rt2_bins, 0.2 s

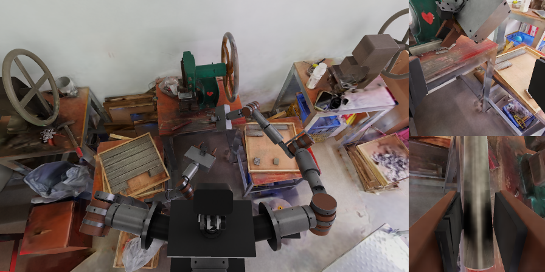R 603 -16 333, 23 64 -74, 93 9 36, 21. L 392 5 406, 83 -44 -35, -47 -88 0, 71. Camera -127 24 1508, 47 0 -88, 1 -100 0

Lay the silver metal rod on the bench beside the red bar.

0 135 139 136 126 126 143 255 128 128 128 128 128 128 0
